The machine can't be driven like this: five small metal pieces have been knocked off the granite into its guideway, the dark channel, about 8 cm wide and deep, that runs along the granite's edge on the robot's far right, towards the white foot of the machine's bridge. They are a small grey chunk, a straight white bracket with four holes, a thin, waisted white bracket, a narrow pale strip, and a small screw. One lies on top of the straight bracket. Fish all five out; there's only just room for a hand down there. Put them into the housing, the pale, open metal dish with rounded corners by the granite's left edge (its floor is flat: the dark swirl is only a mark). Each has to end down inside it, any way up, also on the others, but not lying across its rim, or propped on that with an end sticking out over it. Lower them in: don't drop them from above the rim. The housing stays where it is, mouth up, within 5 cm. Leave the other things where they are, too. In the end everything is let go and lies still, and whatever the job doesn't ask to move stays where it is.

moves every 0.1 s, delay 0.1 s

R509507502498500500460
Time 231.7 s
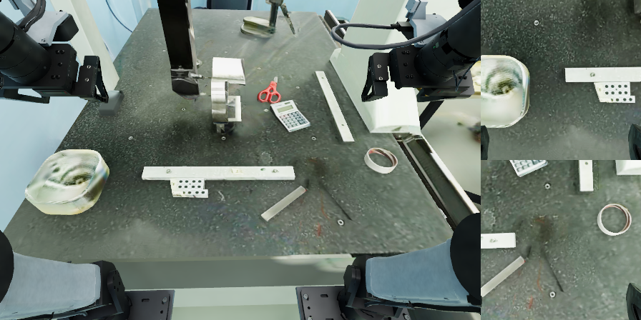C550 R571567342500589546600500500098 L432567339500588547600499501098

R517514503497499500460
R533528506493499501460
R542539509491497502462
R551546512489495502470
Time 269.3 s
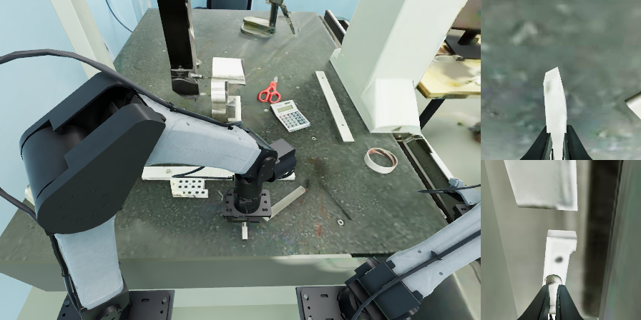C550 R646654316498600498600502502007 L506641316498600498600502501010

R482425499 L471451511501492498490
R465419498 L456456514501483498490
R437437497 L438468516500475499490
R418459495498500503494 L429479513499471501490
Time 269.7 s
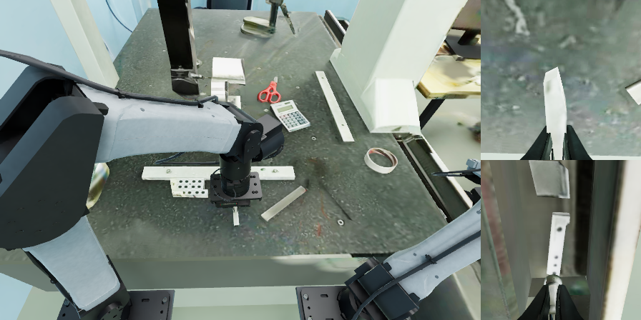C550 R644634317502600501600498502007 L498629321500600500599500511010

R407483493497501505494 L425487511498470501490
R409493493497502504494 L427489512498470501490
R415496494499503501494 L428489514499471500490
R418495495500504500494 L429489514500473500490
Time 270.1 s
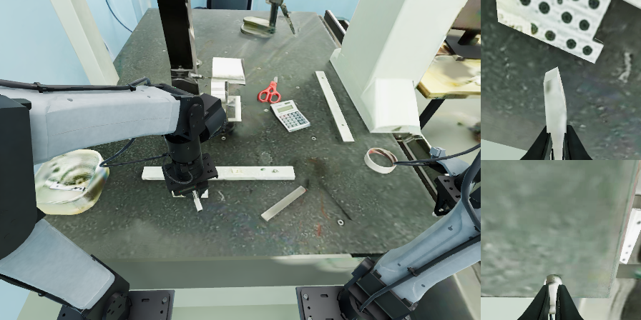C550 R615627317498600498600502506007 L474625327499600499590501543010

R420495496501505499494 L430489514500474499490
R420496497501506499494 L430489513500475499490
R419498495500507500494 L431489514500476499490
R419499493499508500494 L432487517501476499490
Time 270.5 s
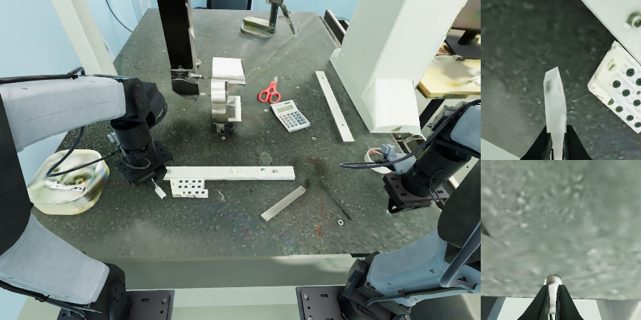C550 R588626318499600499599501510007 L450624332500600498571502570010

R420500492499510500494 L433487521502476500490
R420500491499511500494 L432489520501476500490
R422500491499513500494 L431490519500475500490
R424500492500514500494 L430490518500475500490
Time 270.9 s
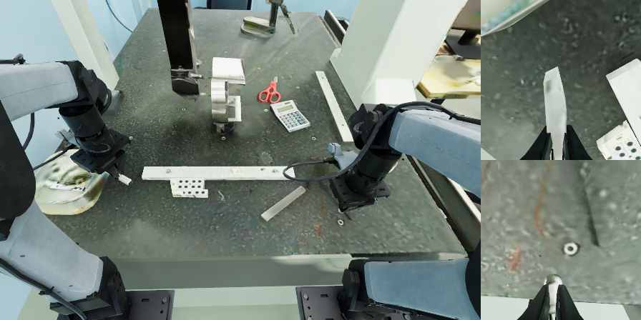C550 R559626318500600498599501514007 L427621338500600499547501588010

R425500494500515500494 L432492518500473500490
R424500498500515500494 L434495516500471499490
R423499504502514500494 L444500513500473499490
R422500506504513501494 L454505509500476499490
